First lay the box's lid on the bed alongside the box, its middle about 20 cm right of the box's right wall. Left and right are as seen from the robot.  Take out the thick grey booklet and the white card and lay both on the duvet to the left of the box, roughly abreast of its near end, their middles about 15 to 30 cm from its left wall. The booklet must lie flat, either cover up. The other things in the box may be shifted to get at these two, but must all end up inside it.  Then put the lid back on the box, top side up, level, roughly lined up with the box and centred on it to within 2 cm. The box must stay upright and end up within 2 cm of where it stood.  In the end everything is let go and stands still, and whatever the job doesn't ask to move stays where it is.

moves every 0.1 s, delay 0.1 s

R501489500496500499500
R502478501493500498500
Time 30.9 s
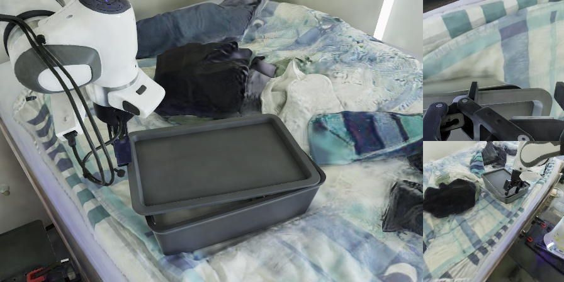C539 R452625402486597522469475592088e366530321

R517472511485501495460
R532471521478502493460
R550481535474502492460
R564494545472503493460
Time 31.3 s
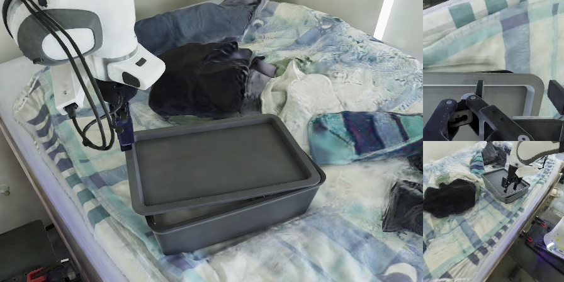C539 R458617406495600507468491594066e372529327

R573504551471503494469
R579509554471504495479
R578512554473504496488
R575512552476504496500
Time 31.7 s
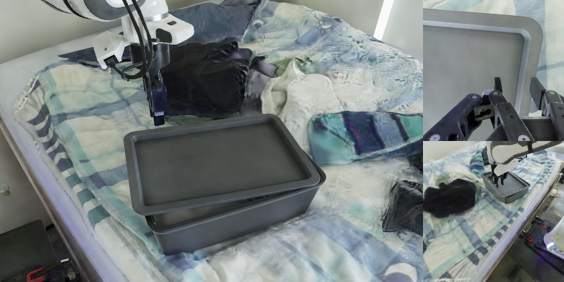C539 R477618420504598480469521593035e393530345

R563513544481504496500
R551512538484504497500
R532506525490503498500
R518500515494503499500
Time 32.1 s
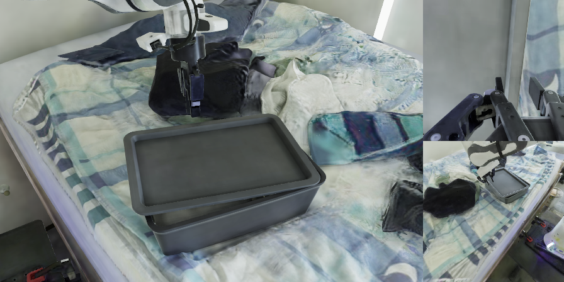C539 R493624431506593464472536589035e412538361

R509495506496502499500
R504492501497502499500
R502493499497502499500
R501495499497501499500
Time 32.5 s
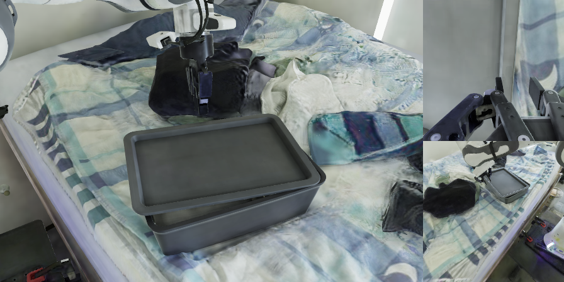C539 R495623432506593463473538589035e416542365

hold
hold
hold
hold
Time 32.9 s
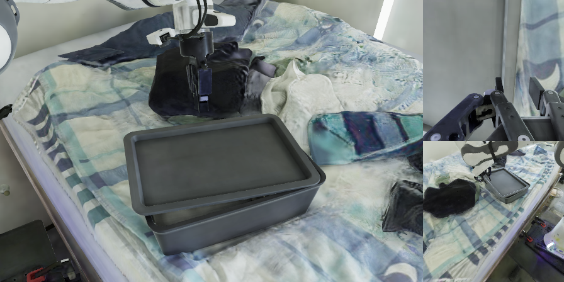C539 R495623432506592461473540588035e416542366

hold
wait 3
R500505495
R500511490
R501516487
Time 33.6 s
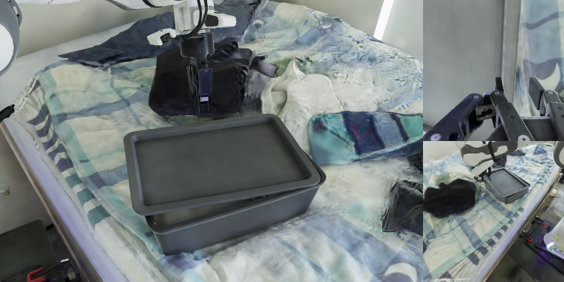C539 R495623432506592460473540588035e417542366

R501521485
R502521488
R501520490
R501517492
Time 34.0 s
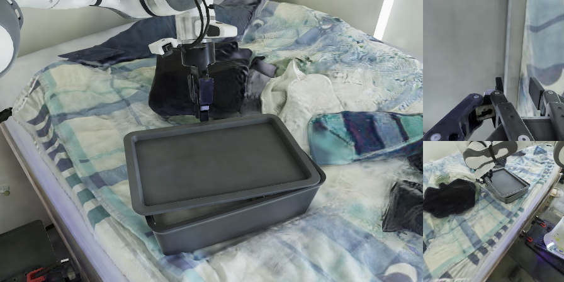C539 R495629429505591459473541587035e417542366

R501516493
R501512494
R501508495
R501505496502500498500
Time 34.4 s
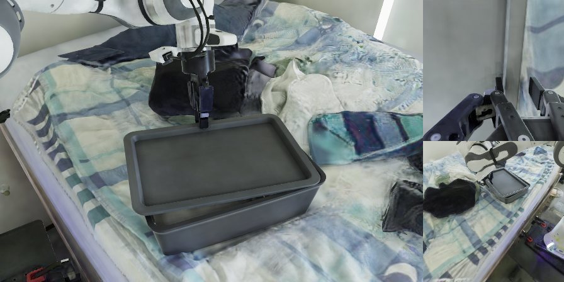C539 R495632429505591459473540587035e417542366

R502503496502500498500
R501501495502500499465
R499499495501500499465
R498497496501500499467
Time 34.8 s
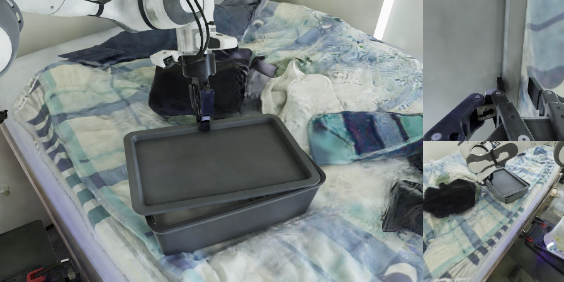C539 R496633428506592460474540588023e417542365

R497498499501500500477
R497500501501500500482
R498501502501500501482
R499501502500500501482
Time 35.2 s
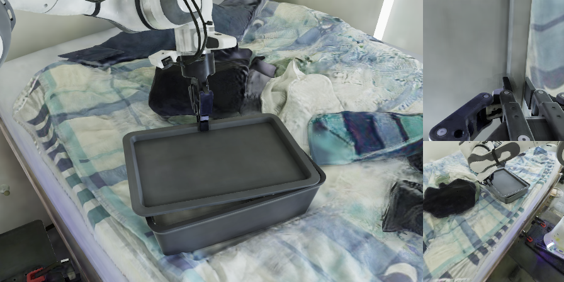C539 R496632427507592461474540588018e416541364

R499501503
R499490503
R499480503
R499469503
R498461502
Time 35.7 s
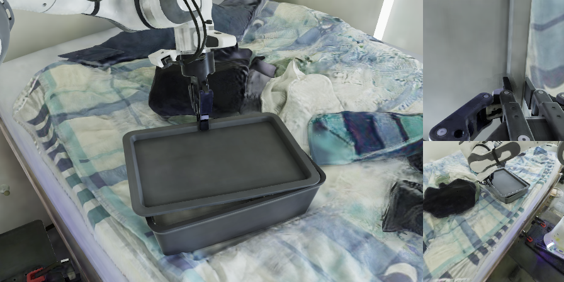C539 R496630428507592461474539588018e415540364

R498468501
R498477500
R498487500
R499493500499499503490
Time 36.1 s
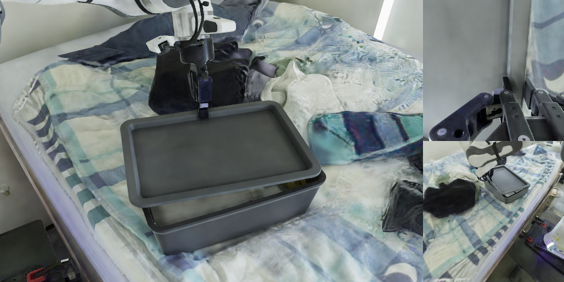C539 R496623428508592462476539589018e414540363

R499494500499499503490
R499494500499499503490
R500494500
R501496501
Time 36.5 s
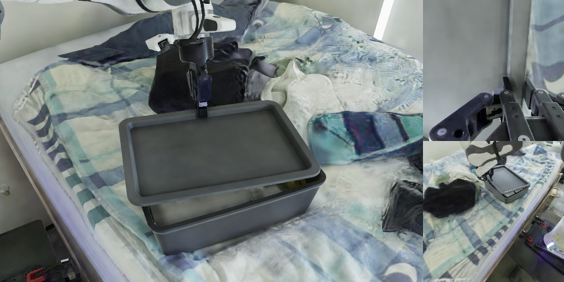C539 R495622427506592461474539588018e414540363

R502499502
R502501502
R502503502
R501503501
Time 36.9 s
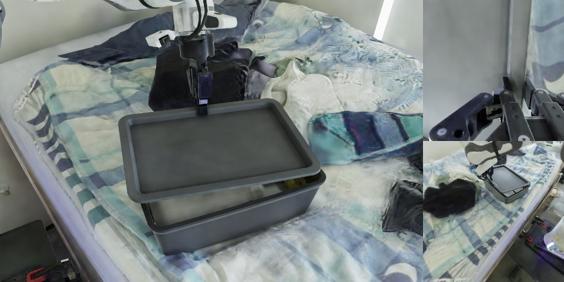C539 R495622428506592461474539588018e415540363

hold
hold
hold
hold
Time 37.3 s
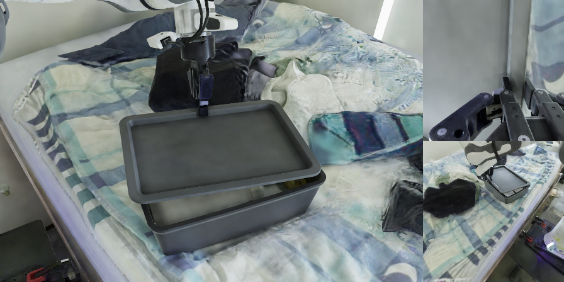C539 R496622428506592461474539588018e415540363

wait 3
R507499486500499499490
R514499472
R525499452499498498490
R532498436500497498490
R537498426500496497490
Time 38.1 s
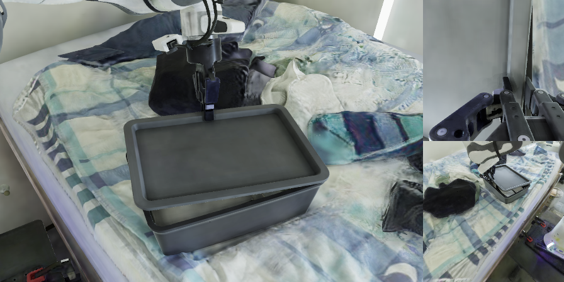C539 R502622419505592461473539588018e415539361

R538498420500495496490
R537498419500494496490
R535499420499493496490
R534499422499493495490
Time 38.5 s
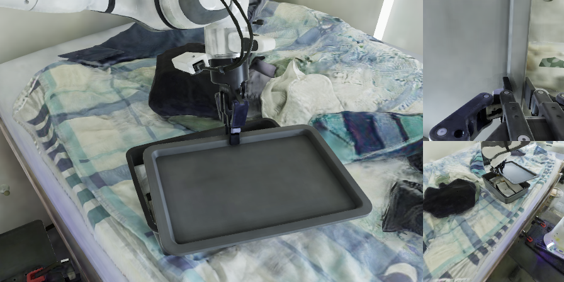C539 R516621393507592461471539588018e414536353

R534499423499493495490
R534499424499493495490
R534498424499493496490
R535498424499493496490
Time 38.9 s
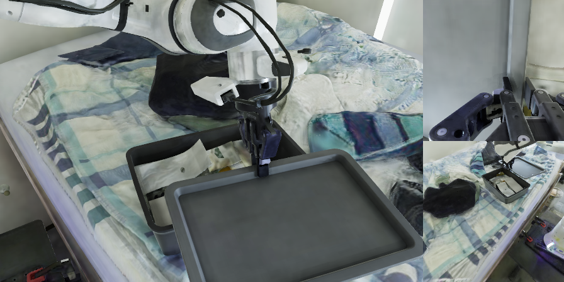C539 R527621373509592462469539587018e414535348

R536498425498493496490
R533509431498494496490
R531520438498494496490
R521539461497495496490
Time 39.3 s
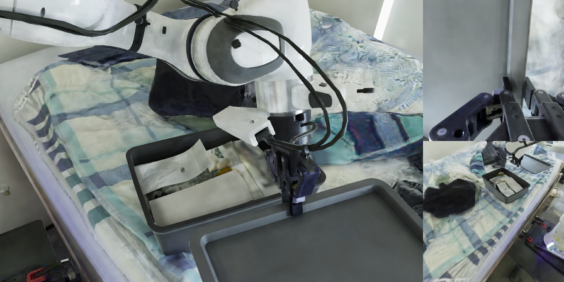C539 R537622351512592462467540586018e416535344

R513554480497495497490
R506563496497496497490
R503565503497497497490
R501557504497498496490
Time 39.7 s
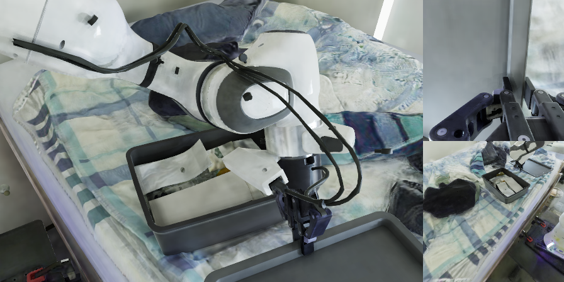C539 R539639346514591461464542584018e420537344

R501547504497499496490
R501534504497499496490
R501525503497499495490
R501514501497499496490
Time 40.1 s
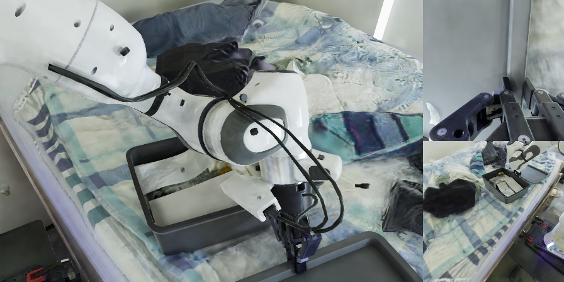C539 R539652347515589458465545582018e425540346

R500508501498499496490
R500506500499499497516
R500505500500499497516
R500505500500499497516
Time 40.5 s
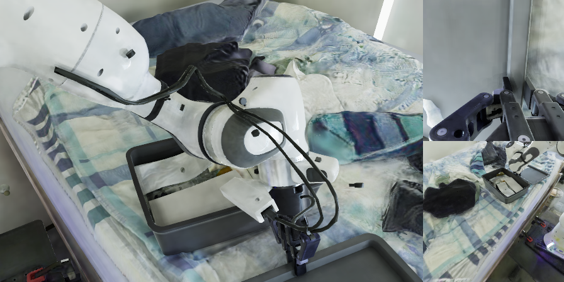C539 R540652347516589457465546582029e425541346

R500505500500499497509
R498505500
R497504500
R498501500
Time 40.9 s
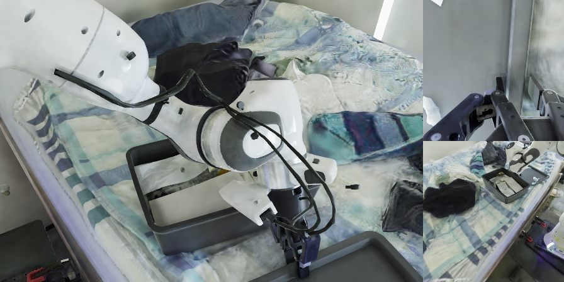C539 R540654347518588457465547581034e425541346

hold
R498498500
R499498500
R499498500
R499498500
R499498500
hold
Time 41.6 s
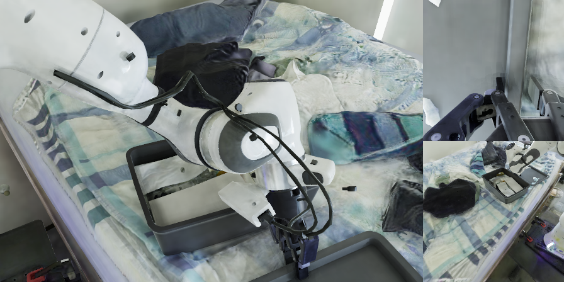C539 R540654347518588457465547581034e425540346

hold
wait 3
R500490500502500501500
R500480501505500501500
R500463500509500502500
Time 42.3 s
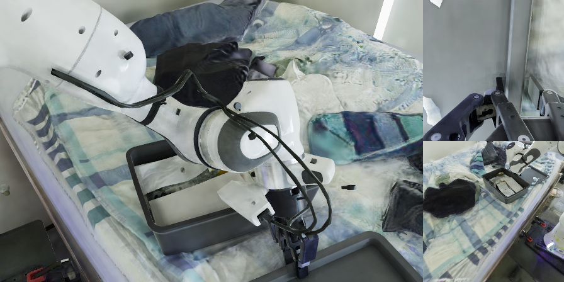C539 R540652347519589458466546582034e423539345

R499451500513500504500
R494437502518499505500
R490428506522498506500
R473439523526498506516
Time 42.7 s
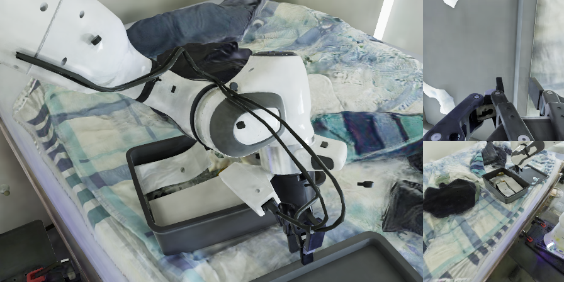C539 R538633348517595475467529590035e415535341

R457453538527497506516
R448476547525497506514
R443493549522497505505
R452509538515497504500
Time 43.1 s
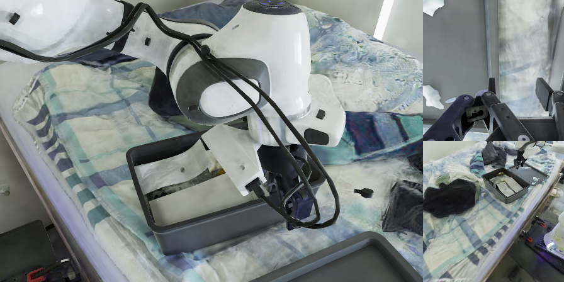C539 R525624360512599498465506594050e404530338

R463519527510497503500
R480516517506498501500
R491510511504498500500
R498503507503498499500
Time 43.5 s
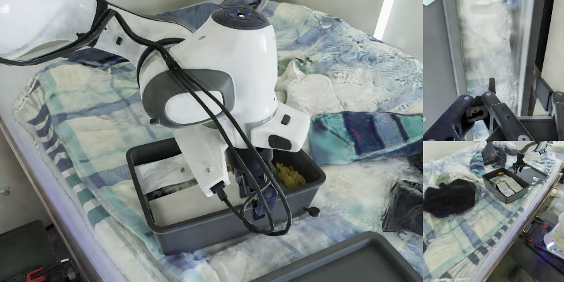C539 R518629364510599503465501594050e399529337

R501499507503498499500
R502497507503498499500
R502497507503498499500
R502498505
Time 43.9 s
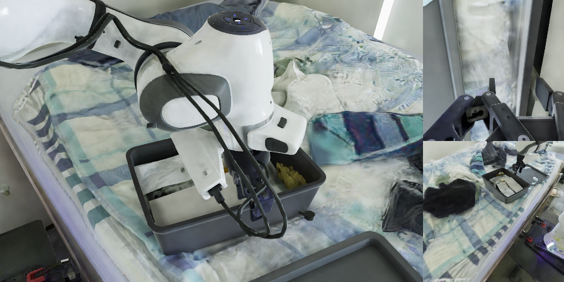C539 R518629365511599504464500593050e398529337

R502499502
hold
hold
hold
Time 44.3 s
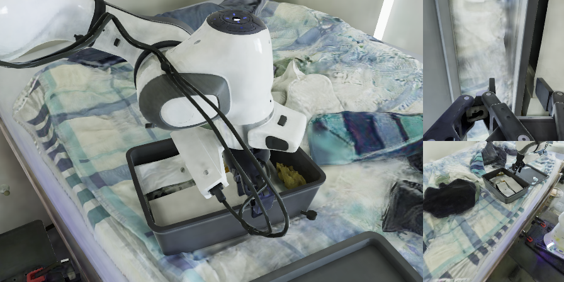C539 R518628366511599506463499593050e398529337

hold
hold
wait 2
R500509500
R500517499
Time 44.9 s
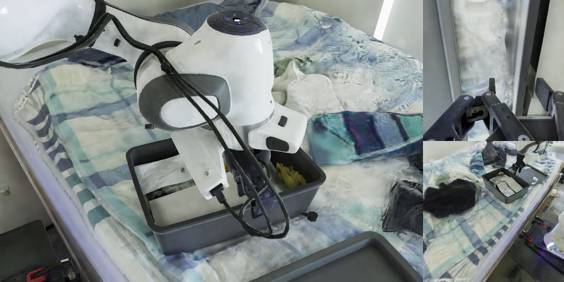C539 R518629365511599506463499593050e398529337

R500524499
R501529499
R502531499
R502531499
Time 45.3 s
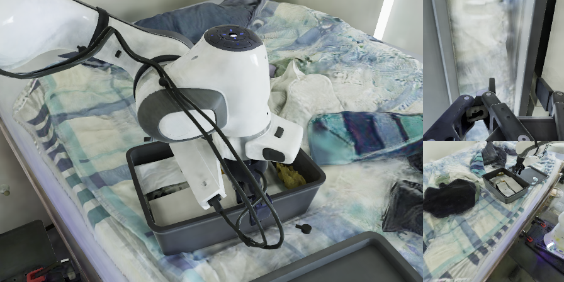C539 R518635365512599506463499593050e400529337

R502523499
R502514500
R502506502
R501503504
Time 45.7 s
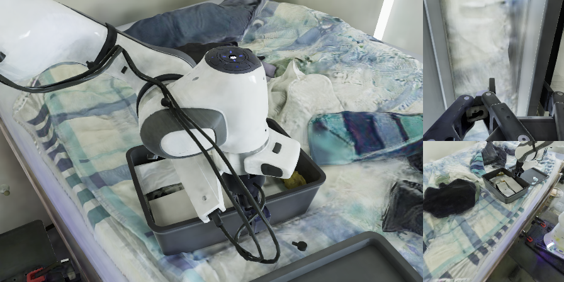C539 R518640365511599506463499593050e402530338

R500502506
R500502507
R499503508
R498503508
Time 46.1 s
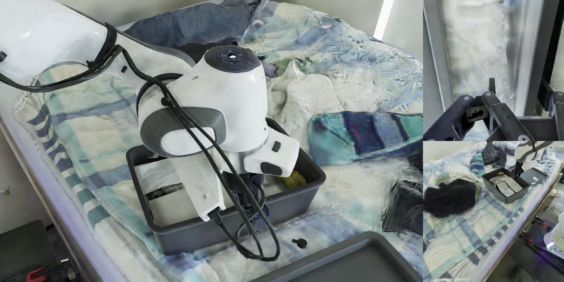C539 R517640366511599506462499593050e402530338

R499503507
R499503505
R499493504
R500484504
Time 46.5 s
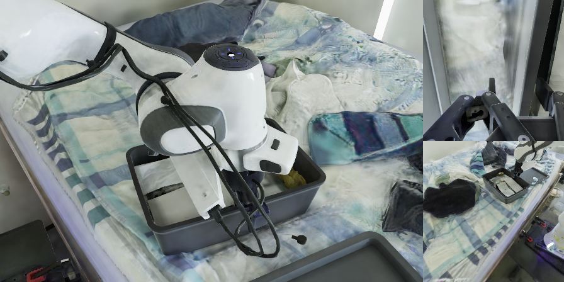C539 R517640367511599506462499592050e401530338

R500469504
R499456505
R493459519503502502537
R488467533506502503537
